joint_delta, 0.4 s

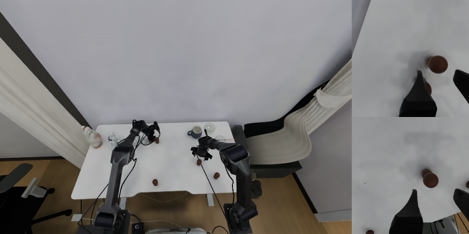R joints 18 122 -67 0 39 48, 343 -180 114, 0 1 -100, -48 -88 -1, 61. L joints -7 156 -129 -19 57 69, 539 152 86, 14 -32 -94, -93 -36 -2, 53. Camera -54 11 1057, 63 -3 -78, -5 -100 1

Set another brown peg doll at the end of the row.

R500500500500500500501 L506468508504540497501
